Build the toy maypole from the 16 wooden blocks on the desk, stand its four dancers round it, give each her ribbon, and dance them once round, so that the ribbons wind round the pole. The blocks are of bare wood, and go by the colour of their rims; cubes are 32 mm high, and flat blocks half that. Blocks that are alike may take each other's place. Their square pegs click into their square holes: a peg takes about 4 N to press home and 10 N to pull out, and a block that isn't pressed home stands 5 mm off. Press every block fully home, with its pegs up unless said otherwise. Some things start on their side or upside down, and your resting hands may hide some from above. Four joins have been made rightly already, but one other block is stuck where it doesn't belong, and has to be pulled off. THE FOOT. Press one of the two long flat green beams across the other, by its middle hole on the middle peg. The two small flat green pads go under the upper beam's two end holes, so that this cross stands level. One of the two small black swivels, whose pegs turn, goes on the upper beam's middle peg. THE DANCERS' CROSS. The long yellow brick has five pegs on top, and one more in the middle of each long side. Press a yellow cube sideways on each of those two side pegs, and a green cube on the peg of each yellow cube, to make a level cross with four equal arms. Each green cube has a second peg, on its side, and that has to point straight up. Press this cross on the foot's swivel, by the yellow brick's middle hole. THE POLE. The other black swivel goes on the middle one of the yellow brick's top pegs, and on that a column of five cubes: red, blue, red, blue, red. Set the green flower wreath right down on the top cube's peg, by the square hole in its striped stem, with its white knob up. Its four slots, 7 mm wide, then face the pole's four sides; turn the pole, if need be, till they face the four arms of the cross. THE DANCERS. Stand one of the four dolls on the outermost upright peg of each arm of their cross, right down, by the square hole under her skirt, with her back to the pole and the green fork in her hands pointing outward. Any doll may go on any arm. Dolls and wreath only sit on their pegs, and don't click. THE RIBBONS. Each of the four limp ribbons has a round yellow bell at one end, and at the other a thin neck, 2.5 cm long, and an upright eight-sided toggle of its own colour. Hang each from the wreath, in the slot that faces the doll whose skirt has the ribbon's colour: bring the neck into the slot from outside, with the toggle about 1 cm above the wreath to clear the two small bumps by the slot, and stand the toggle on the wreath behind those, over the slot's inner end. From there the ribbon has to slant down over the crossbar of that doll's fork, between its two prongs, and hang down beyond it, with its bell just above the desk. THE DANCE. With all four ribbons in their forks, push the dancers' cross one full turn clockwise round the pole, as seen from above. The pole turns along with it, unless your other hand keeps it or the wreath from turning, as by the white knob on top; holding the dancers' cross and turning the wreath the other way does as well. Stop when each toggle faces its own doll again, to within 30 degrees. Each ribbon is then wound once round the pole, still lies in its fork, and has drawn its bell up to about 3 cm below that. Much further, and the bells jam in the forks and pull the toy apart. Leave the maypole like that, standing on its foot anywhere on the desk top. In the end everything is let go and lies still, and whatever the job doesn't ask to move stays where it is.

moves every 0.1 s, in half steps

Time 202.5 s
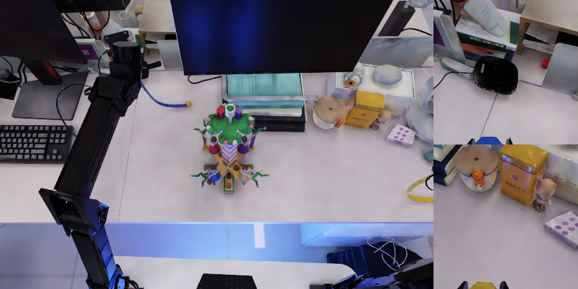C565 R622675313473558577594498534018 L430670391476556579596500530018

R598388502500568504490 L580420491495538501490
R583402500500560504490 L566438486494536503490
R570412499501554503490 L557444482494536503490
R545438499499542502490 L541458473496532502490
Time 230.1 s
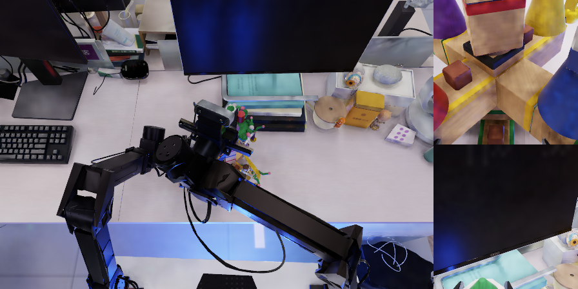C565 R500645338547504588588497453022 L485723335594534500500500400058

R500500500500500500488
R500500500500500500488
R500500500499500502488
R499500502499488502490
R497500501499476502490
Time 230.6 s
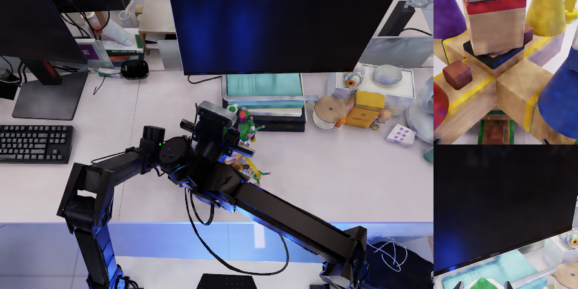C565 R501645337545504589589498455022 L485723335594534500500500400058

R487498506500454500490
R483500509499442497490
R481498509499434497490
R480500507500434500490
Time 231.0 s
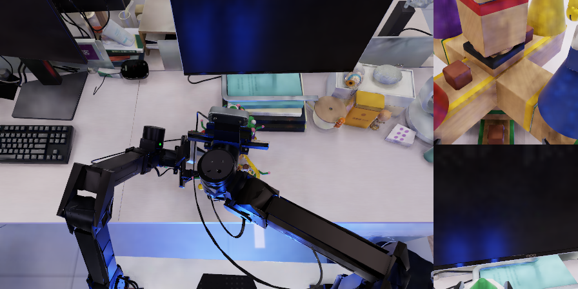C565 R501645338513505599599499487022 L485723335594535500500500400058

R482500503500434500490
R481500500502434501490
R478500498502432501490
R477500496502432501490
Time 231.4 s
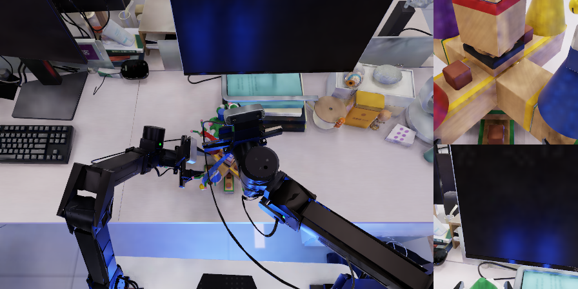C565 R500645338474505596596500526022 L485723335594535500500500400058

R479500492500432500490
R480500491500432500490
R481500489499432502490
R482500487501430503490
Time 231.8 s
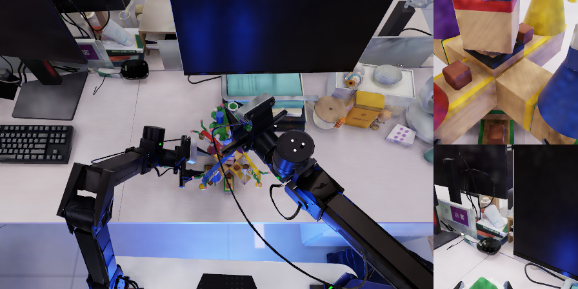C565 R499645339438505579579501562022 L485723335594535500500500400058

R482500483501430503490
R482500483501430503490
R483500481502430501490
R486500480502432501490
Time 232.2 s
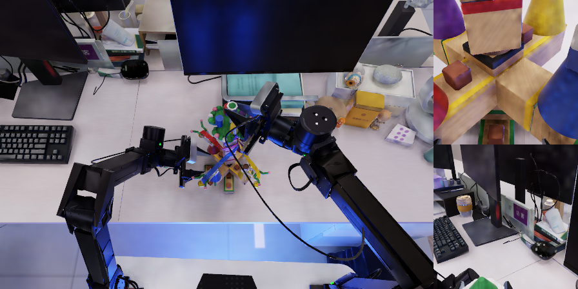C565 R497644338412504548548502588022 L485723335594535500500500400058

R490500478502432501490
R492500479499432502490
R494500478499432502490
R497500477501432503490
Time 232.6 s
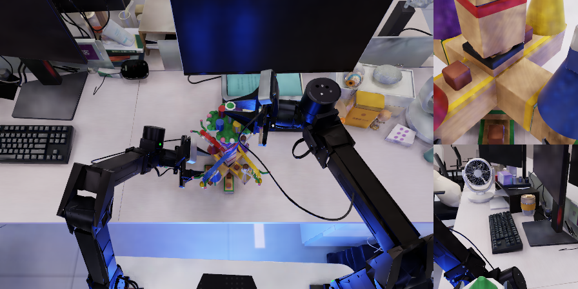C565 R496644337400502509509503600022 L485723335594535500500500400058

R499500478501442503490
R501500482500456500490
R503500488498476499490
R502500489498488499490
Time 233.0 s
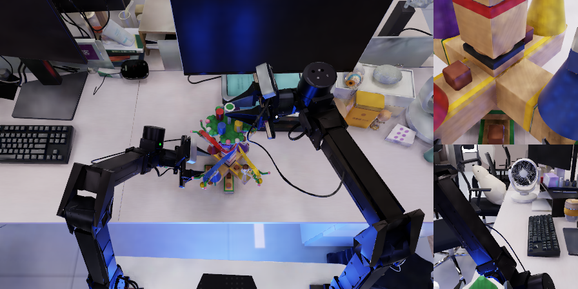C565 R496644336401501488488502599022 L485723335594535500500500400058

R502500492498492499519
R502500492498494499519
R502500492500496500513
R501500494
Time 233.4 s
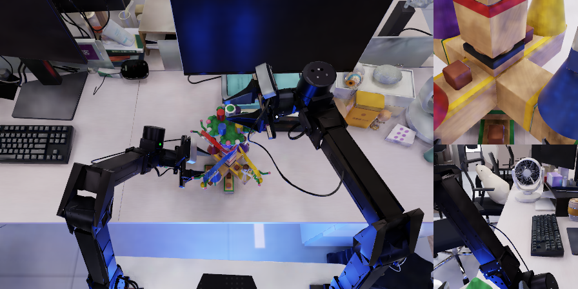C565 R496645335401501486486503599039 L485723335594535500500500400058

R501500494
R502498497
hold
hold
